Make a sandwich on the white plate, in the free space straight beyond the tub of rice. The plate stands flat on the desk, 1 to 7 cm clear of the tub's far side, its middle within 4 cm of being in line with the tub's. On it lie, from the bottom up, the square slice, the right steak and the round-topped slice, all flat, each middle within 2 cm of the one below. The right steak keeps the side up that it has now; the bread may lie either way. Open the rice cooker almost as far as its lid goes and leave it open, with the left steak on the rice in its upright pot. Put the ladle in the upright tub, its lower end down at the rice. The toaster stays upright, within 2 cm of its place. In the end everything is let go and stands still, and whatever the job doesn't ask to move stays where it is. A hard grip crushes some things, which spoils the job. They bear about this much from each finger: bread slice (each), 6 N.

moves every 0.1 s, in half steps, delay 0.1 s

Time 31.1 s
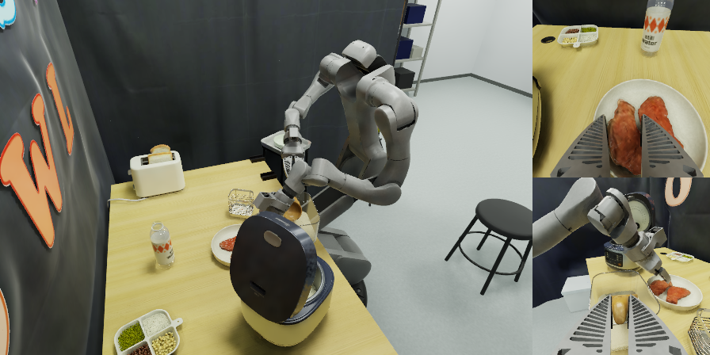C535 R527697526499538408400501501027e584641666 L480725464439574470455500589058e609679481

R500522500 Le499504519
R500518500 Le499504521
R500514500 L501500504
R500510500
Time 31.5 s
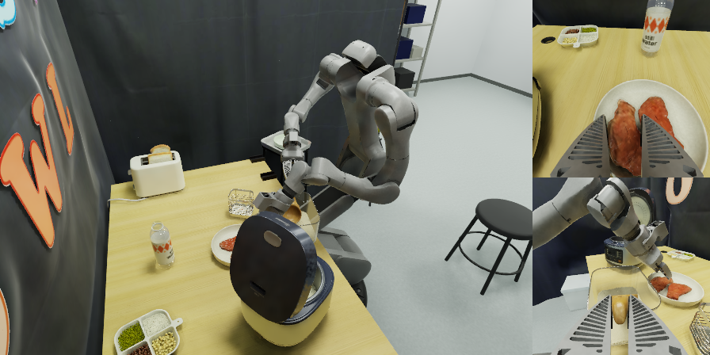C535 R527701527499538408400501501027e584642666 L480725464439574470456500590058e609679483

R501510498
R503510499
R501510498
R501508498
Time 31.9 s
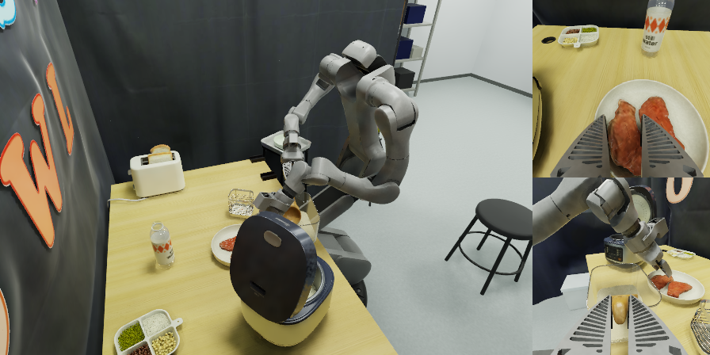C535 R527703527499538408400501501027e584642666 L480725464440574470455500590058e609679483

R501504498
hold
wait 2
L484512492502504494500
L469522485505508491500
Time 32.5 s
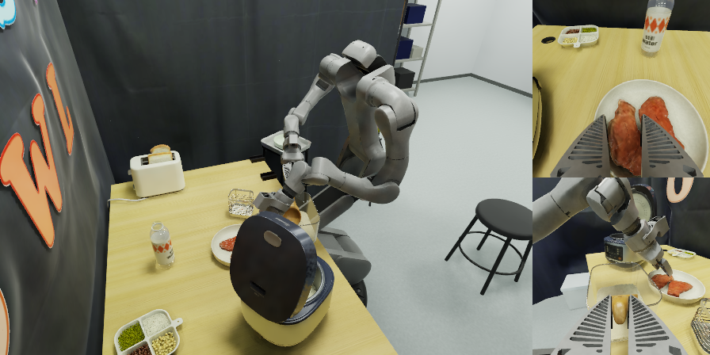C535 R527703527499538408400500501027e584643665 L479727463441575470456501590058e607679483

L470514489505506493500
L473512492502502494492
L476516496502502494492
L477516492502500494495
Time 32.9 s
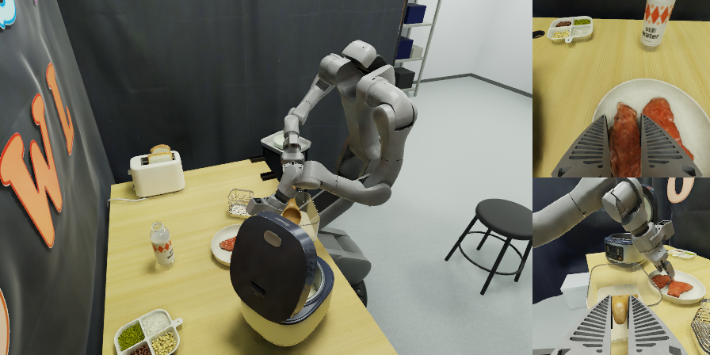C535 R527703526499538408400500501027e584643665 L474730461444578474459501591050e599679481

L485508495
L490508498499500497500
L496512499498500495500
L496512499
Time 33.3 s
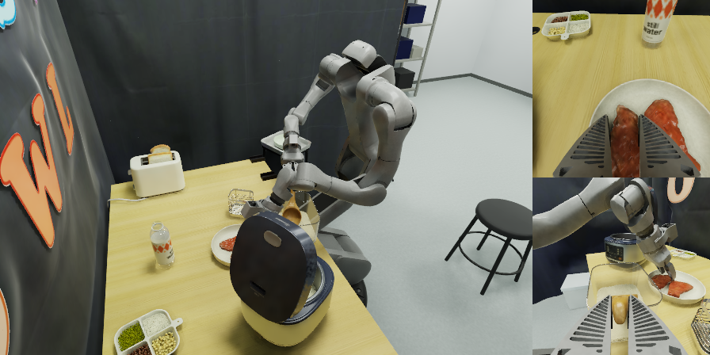C535 R527703526500538408400500501027e584643665 L473733461446580474459502591050e596679480

L498506499
L498508499497500497500
L497510497
L497512497495500496500
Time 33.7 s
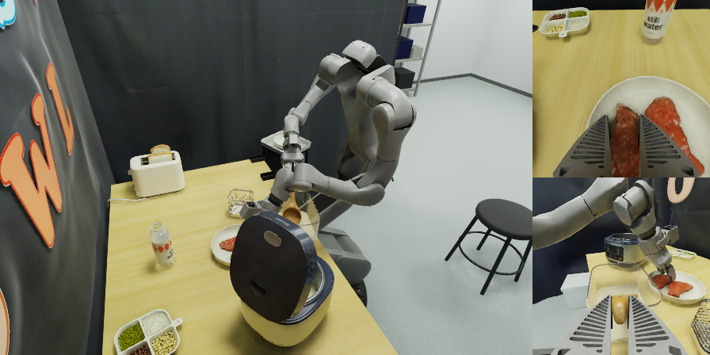C535 R528703526500538408400500501027e584643665 L472735461448581473459504591050e594678480

L499510496495500496500
L499506496
L501506496
L503506499
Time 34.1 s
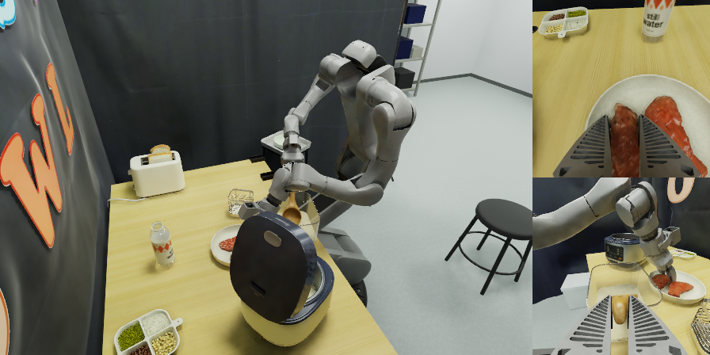C535 R528703526500538408400500501027e584643665 L472735461448581472459505591050e593678480

L503506499
L503506497
L503506497
L503506499
L503506499
L503500497
L501494496
L503496492
L501498492
L500504494
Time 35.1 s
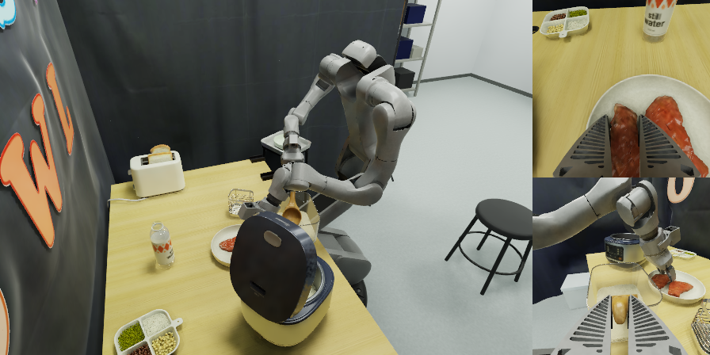C535 R528703526500538408400500501027e584643665 L472735460449581472459506591050e592678480

L501508498
L500508500
L502506501
L502506501
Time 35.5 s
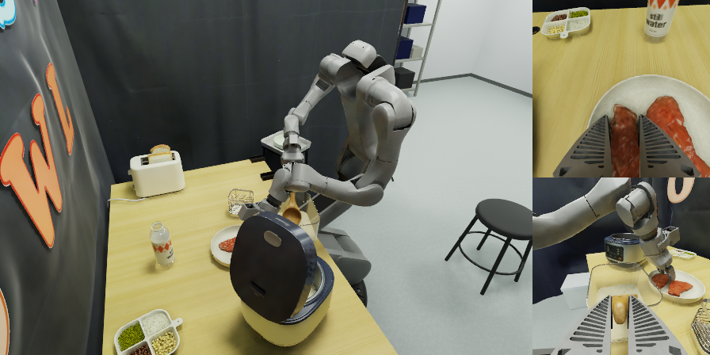C535 R528703526500538408400500501027e584643665 L472735459448581472459506591050e593678479

L502506501
L502506501
L502506501
L502506501
L502506501
L502506501
L502502501
L502500501
L502500501501500498460
L502500501501500498460
L500502500500500500460
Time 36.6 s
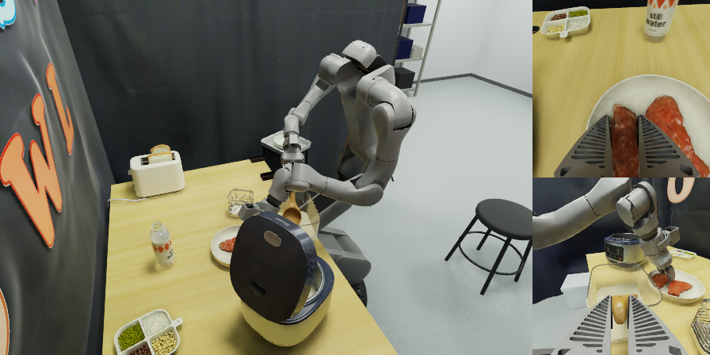C535 R528703526500538408400500501026e584643665 L472735459449581472459506591046e593678479

L500502500500500500460
L499500502500500500460
L499488502
L499476502
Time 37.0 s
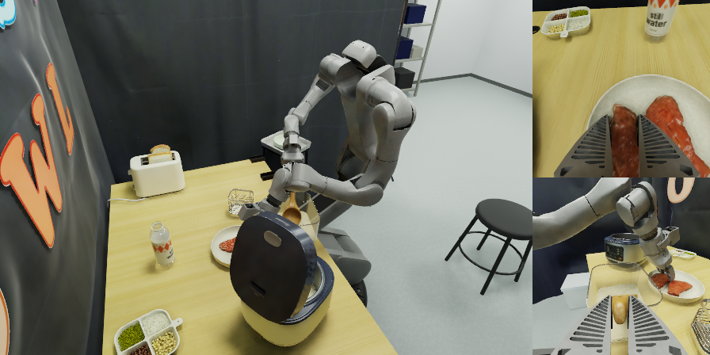C535 R528703526500538408400500501026e584643665 L472735460449581472459505591046e593678479

L502454494497500508490
L503438492496500516490
L505434498499500521490
L506432502500500523490
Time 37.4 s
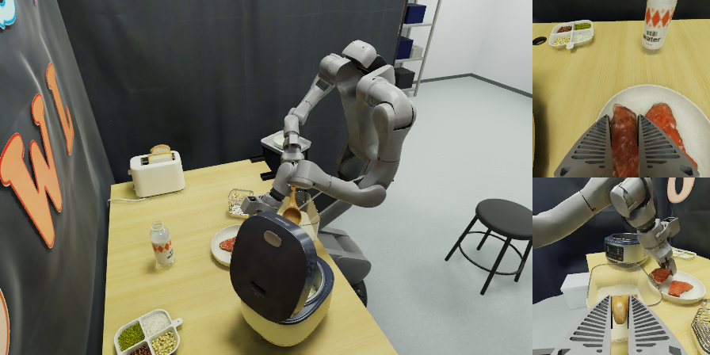C535 R528703526500538408400500501026e584643665 L473722460440575472459502591046e597678477

L506458500501500515490e538502506
L504488499e516502510
hold
hold
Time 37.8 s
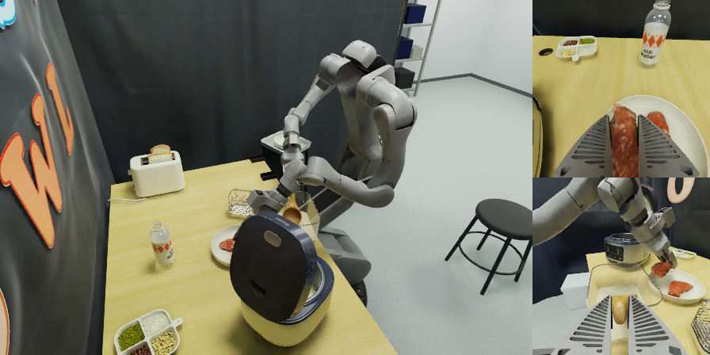C535 R528703526500538408400500501026e584643665 L473719460437573472459500591046e603677476

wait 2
L499484502499516504490
L501472503497532508490
L507466492495538509490
L508466490494538511490
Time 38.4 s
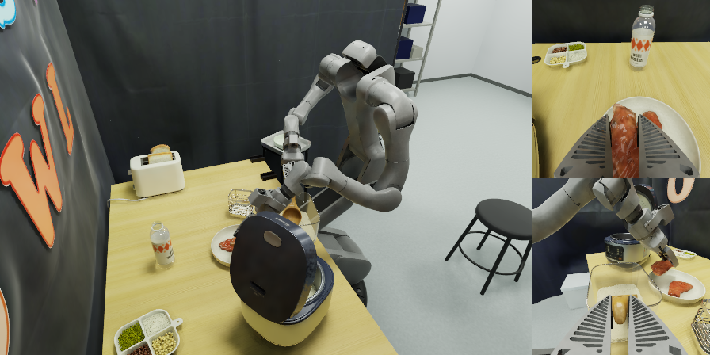C535 R528703526500538408400500501026e584643665 L473714461430570484476498597046e609672465

L508460490494536511490e563404374
L512458490495534509490e556394386
L527432480494518504490
L538408482497506501490
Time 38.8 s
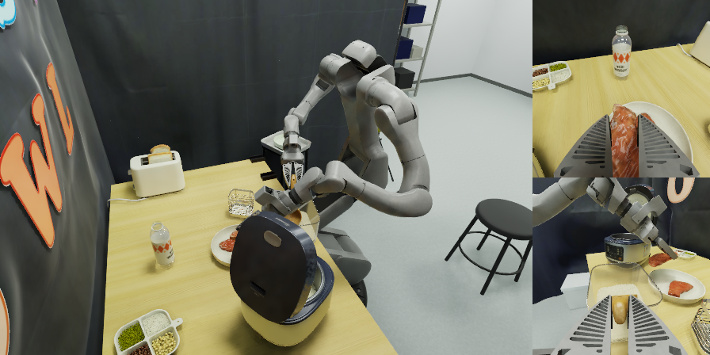C535 R528703526500538408400500501026e584643665 L475704459424565497496500600046e619657446

L547412470e523466479
L549424454499500497490e533448467
L550456439496498492490
L546478438498498489490
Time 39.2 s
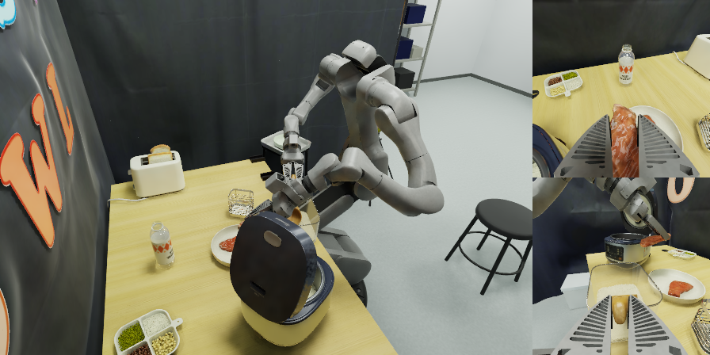C535 R528703526500538408400500501026e584643665 L486688449425567497496500600046e625648441

L538492450500498489490e523442472
L533494446499498491490e532432471
L536500437499498491490
L540502436501498492490
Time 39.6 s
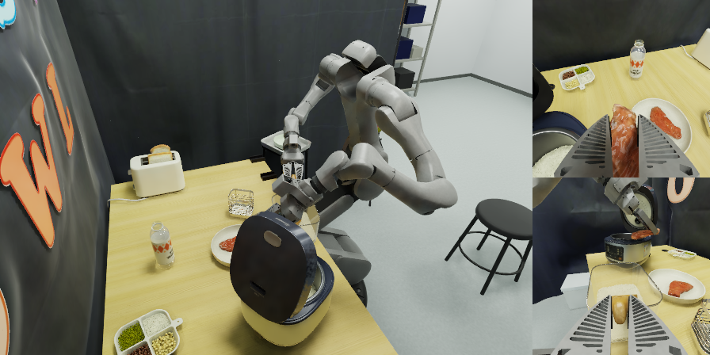C535 R528703526500538408400500501026e584643665 L493686438429571496495500600046e630638437

L530506458500498494490e526446488
L530506460501498492490e527436484
L536504449502498490490
L540502438500498489490
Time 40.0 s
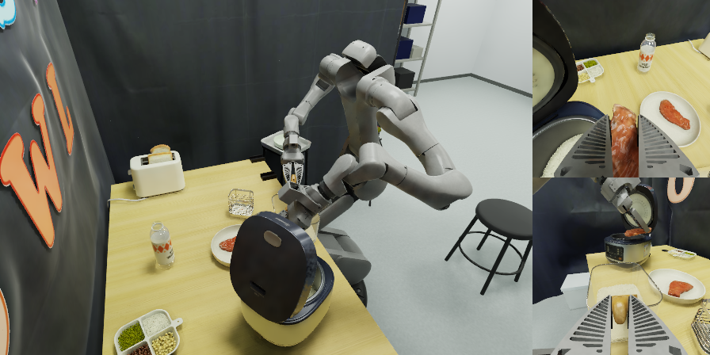C535 R528703526500538408400500501026e584643665 L498686429432574496493500600046e634630435

L528506457500500494490e519450494
L528506457500498494490e519442494
L534510447501498492490
L539510435500498489490
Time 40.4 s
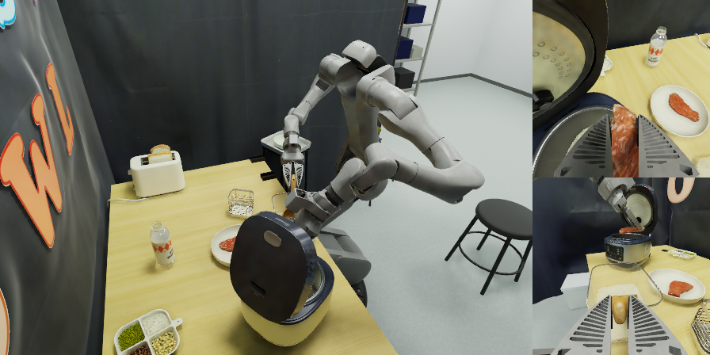C535 R528703526500538408400500501026e584643665 L505686419436577495492500600046e637621434

L525530443500498487490e493446489
L512550451500498487490e481444482
L498566465502500490490
L492572480501500492490
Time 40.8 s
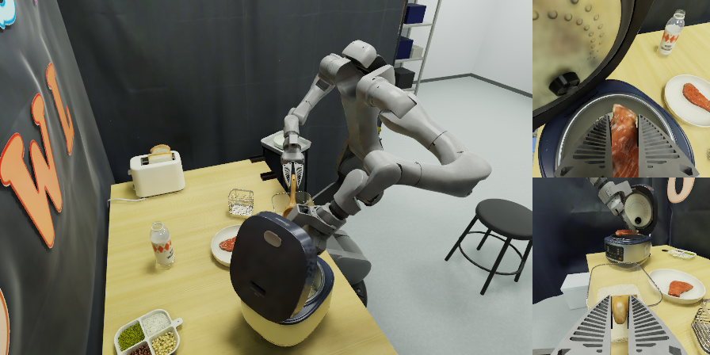C535 R528703526500538408400500501026e584643665 L508696410443582495491500600046e635613432

L488552487
L488542487
L490540488498500499490
L494538493
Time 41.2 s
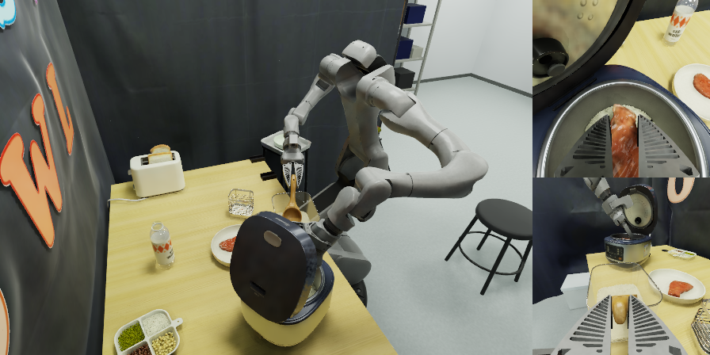C535 R528703526500538408400500501026e584643665 L507708408445584496491500600046e631612430

L492528493
L493514495
L493510495e497524501
L492514497e497528501
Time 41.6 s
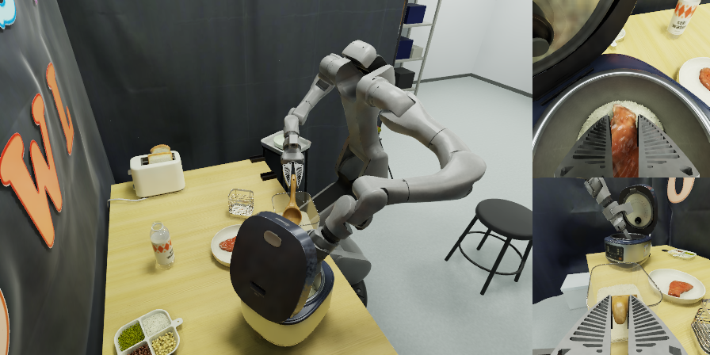C535 R528703526500538408400500501026e584643665 L507713407445584495492500600046e629613430

L491510501
L492506497
L495508496
L496508499
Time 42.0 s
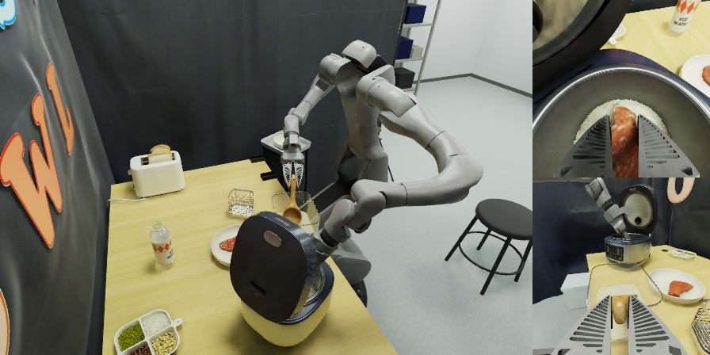C535 R528703526500538408400500501026e584643665 L507715408445584495492500600045e629617430

L496508499e499522502
L495508496e499524504
L494504500
L496500501
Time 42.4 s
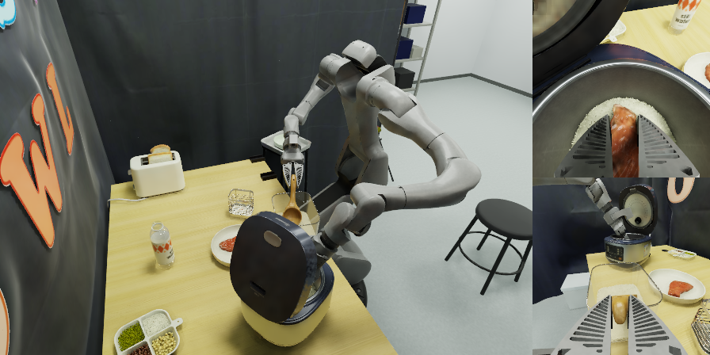C535 R528703526500538408400500501026e584643665 L506717408445583495492500600045e629619430

hold
hold
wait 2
R500500500498498499519 L498498499500500500514
R500500500498498499519 L498498499500500500510
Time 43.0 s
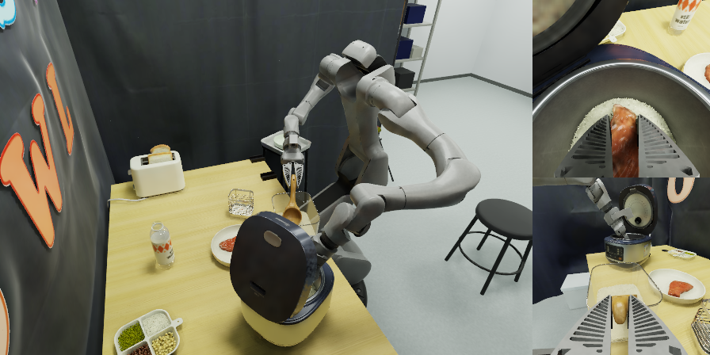C535 R527703527500538407400500500033e583643665 L506717408445583495491500600049e629619430

R498500499500500500518 L498500499500500500509
hold
hold
hold
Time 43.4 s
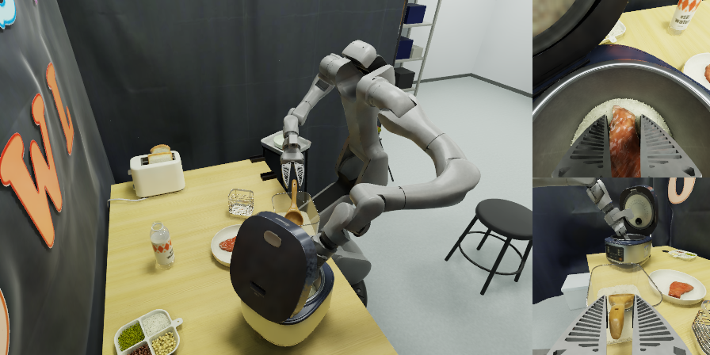C535 R527703526500538407400500500043e583643665 L506717407445583495492500600053e629619430

hold
R500490530 L508470501
R501478556 L515442501
R513488541 L516464508
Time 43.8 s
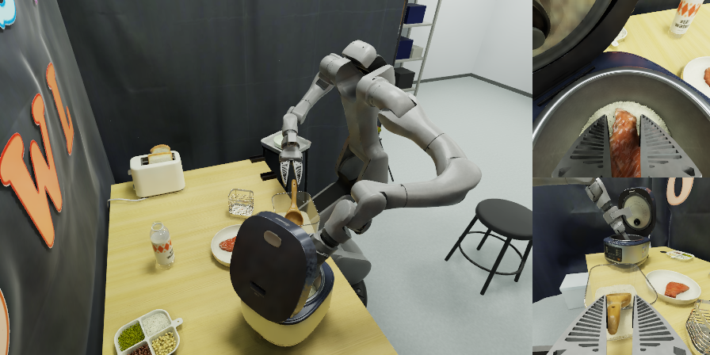C535 R526700532499538407400499500043e585640666 L507709406444583494491501600053e632618431

R515494533 L529472513
R507486539 L540456513
R507484545 L548450515502500501500
R509492529 L538476514
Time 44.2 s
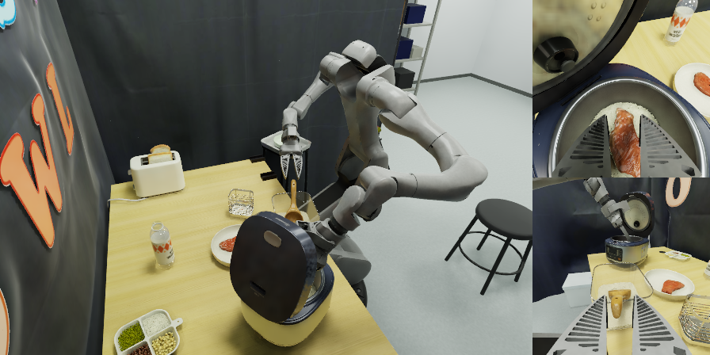C535 R527698539500538407400499500043e589635668 L513700408443582495491500600053e638617434

R505492527 L531474520501500503500e541482517
R498488535501502498500 L532454524499502508500e554482526
R499488538 L534458529499502508500
R479494528501516496500 L518476549501498509500
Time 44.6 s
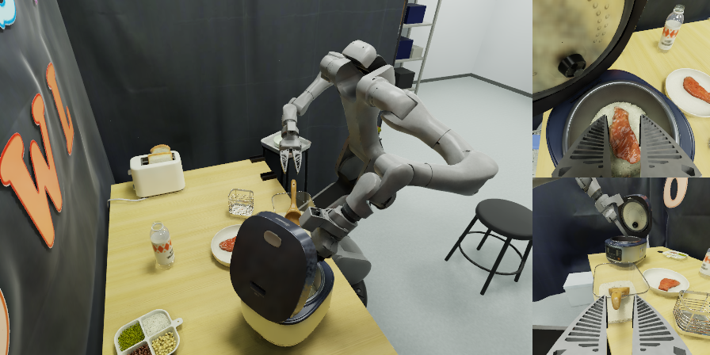C535 R525695545497538408400500503043e594631668 L517691413438578494492501600053e646617438

R458496523501530496500 L500482564501496509500
R462498516503526497500 L492486550499498508500e522494515
R458498515503520497500 L482492549499498508500e515480505
R448498515503518497500 L478504560500498506500
